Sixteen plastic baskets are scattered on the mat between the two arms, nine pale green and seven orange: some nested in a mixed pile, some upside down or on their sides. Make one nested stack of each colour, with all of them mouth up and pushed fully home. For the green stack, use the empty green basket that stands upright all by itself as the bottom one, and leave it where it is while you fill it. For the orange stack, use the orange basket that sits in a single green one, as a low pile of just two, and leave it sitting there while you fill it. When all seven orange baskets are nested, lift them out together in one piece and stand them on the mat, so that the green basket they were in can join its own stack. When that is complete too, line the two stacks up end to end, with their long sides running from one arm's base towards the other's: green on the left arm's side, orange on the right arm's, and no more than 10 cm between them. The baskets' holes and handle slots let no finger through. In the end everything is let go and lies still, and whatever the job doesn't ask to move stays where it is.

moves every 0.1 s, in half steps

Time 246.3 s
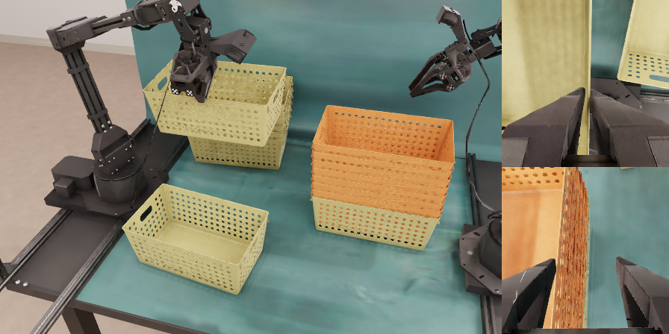C538 R587626482422562510525516596043 L472618462505599515471516406001

R538502526505494503507 L518478562503496501500
R547506529505494503500 L522476575503492501500
R537502524505496503500 L517482560503492501500
R536506522505496503506 L517486560503492501500
R538510519505492503506 L519486565501494502500
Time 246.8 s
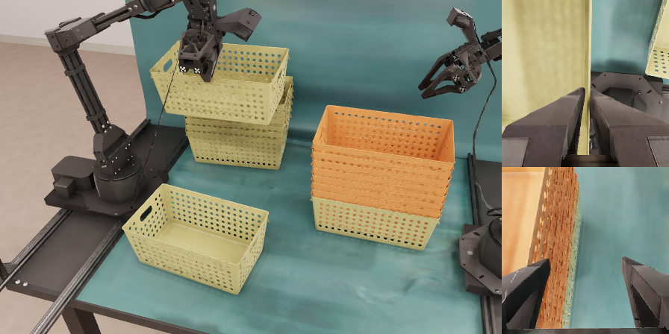C538 R595629485421562507519514597052 L475612475505599516473517405001

R547514523505494503500 L523484579501492502500
R538508519 L517490560501492502500
R536512514505496503506 L519496559501492504500
R537516509505492503506 L523500564501494504500
R543524509505492503500 L526500580501492504500
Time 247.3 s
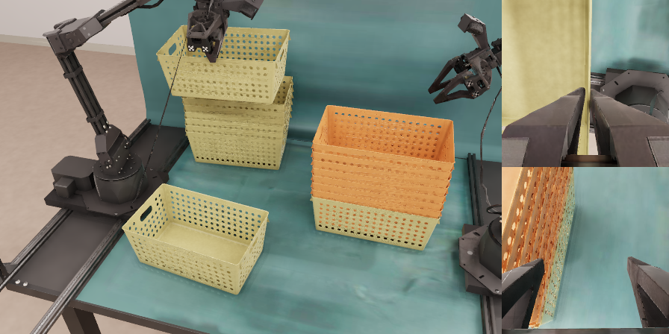C538 R603633488420561504514512598058 L477608490505599516477517404001

R536520507503496501500 L522504562499494504500
R534524502503494501506 L519508561499494504500
R535528497503492503506 L522510569499494504500
R541536495503492503500 L524512583501492502500
R530528497 L521514565499494504500
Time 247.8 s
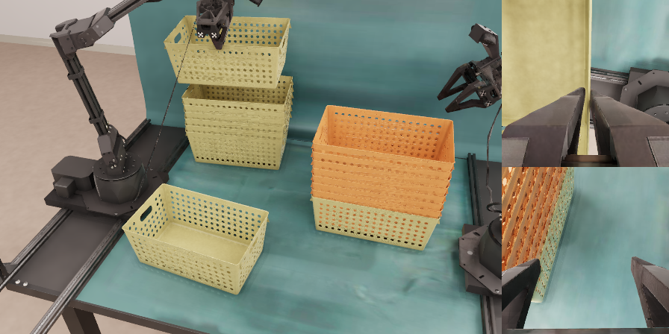C538 R610639488420560501508509599064 L480607505504599517481517403001

R529532486501494504505 L521528560499494503500
R529540478503490503505 L522540562
R531544478501492504500 L521546565499496504500
R528552468501490504500 L515564546498494507500
R524560457502488506500 L511576522498496507500
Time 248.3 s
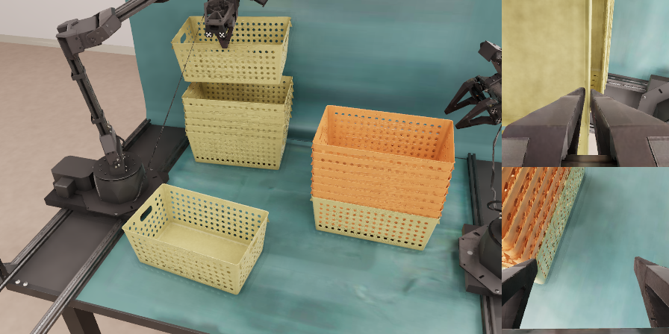C538 R615648483419558497500506600068 L482613516504598517483517403001

R517542467501492504500 L508562506
R509542463501492504500 L503554501
R504552455501490504500 L500558500
R506542465501492504500 L500548500
R496542461501494504500 L503552501
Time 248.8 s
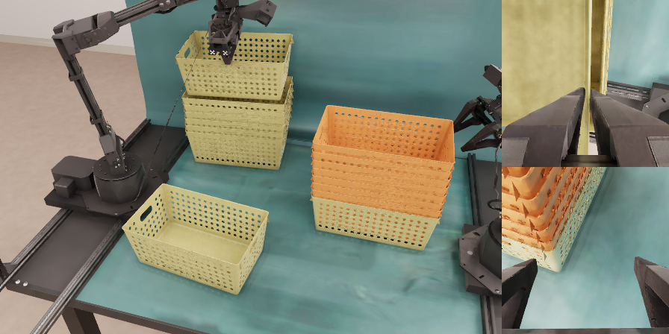C538 R617658476418556492493504600068 L483623516503599517482517403001

R487550454502492506500 L501564502
R488538464501494504500 L501554502
R490534468499494504500 L499558503
R486532469499494504500 L499564503
R485532467501494504500 L498566501
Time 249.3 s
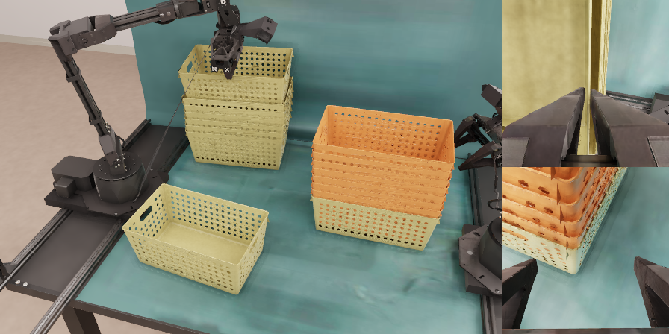C538 R614666469417555489488502599068 L483634516503599517482517403001

R488522476 L498546501
R489516480 L499540503
R488514483499496503500 L499540503
R489512485 L498540501
R489512485 L498534501
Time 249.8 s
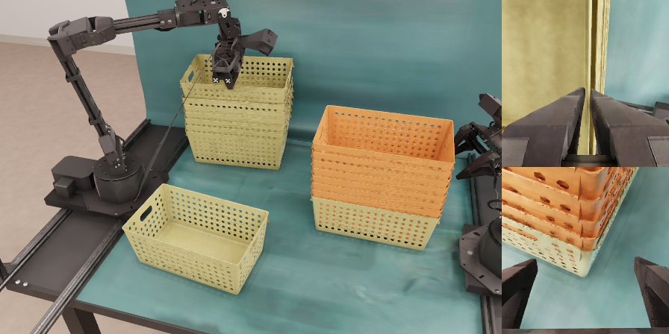C538 R612669466417555488487501599068 L484640516503599517482517403001

R491510486499496504500 L496532501
R491510486 L496532501
R492510488 L496530501
R491508486 L497532503
R493506490 L498526501
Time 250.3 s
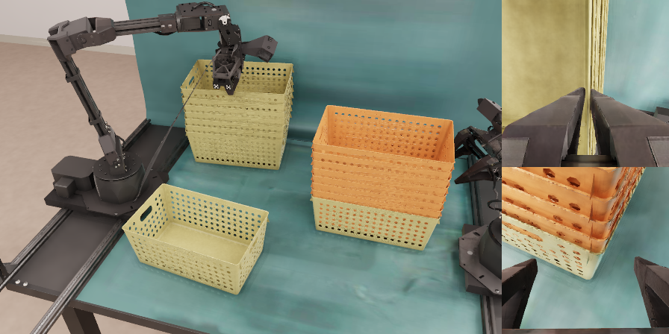C538 R611671464417554487486501599068 L484644516503599517481517403001

R493504492 L496520501
R496502493 L497516503
R496500493 L497514503
R496500493 L496514501
R496500495 L496514501
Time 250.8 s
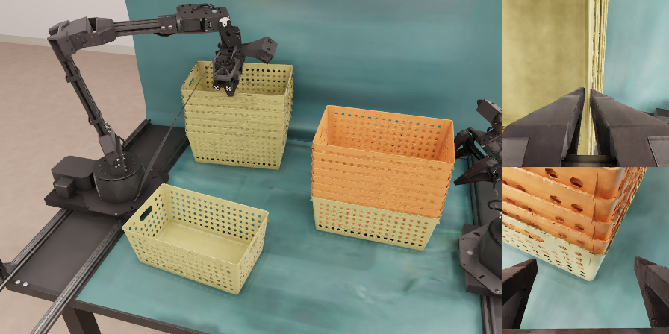C538 R611671463417554487485501599068 L484645516503599517482517403001

R496500495 L496512501
R499500496 L499508503
L499506503
L500506500
hold
L500504500
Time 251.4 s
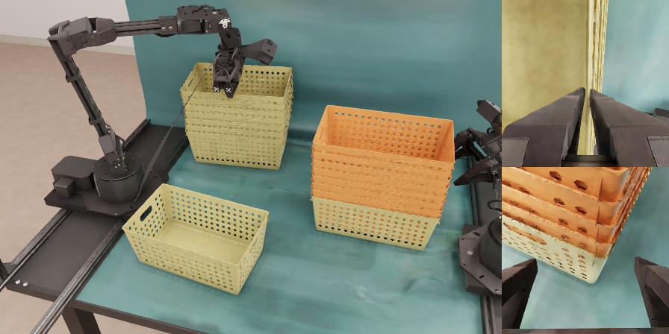C538 R611671463416553487485501599068 L483646516502599516483516403001

hold
hold
hold
L500502500500500500526
L500502500500500500526
L500500500500500500518
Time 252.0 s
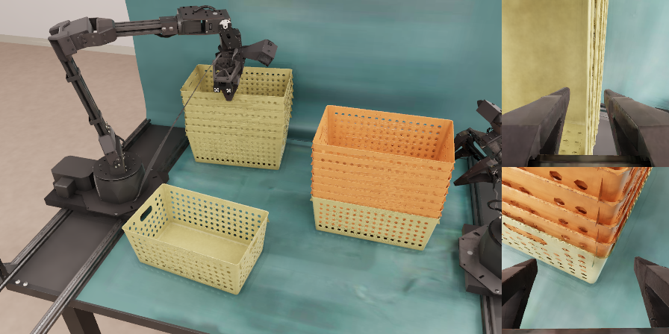C538 R611671463416553487485501599068 L483646517502599516483516403024

hold
hold
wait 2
L500464500
L501430502
L500408473499504498500
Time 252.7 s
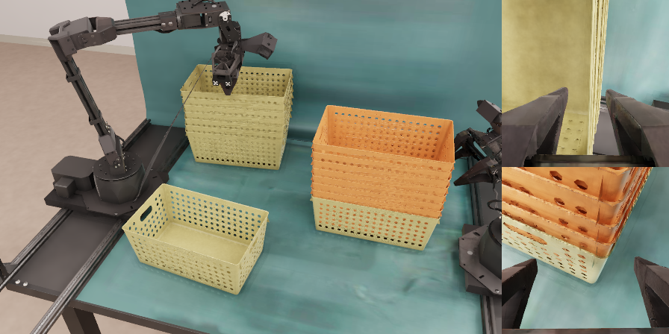C538 R611671463416553486485501599068 L483640516501599516484516403026

L495406445
L493438420499508498507
L490466411499508498507
L489488413499508498500
L491494438499506498500
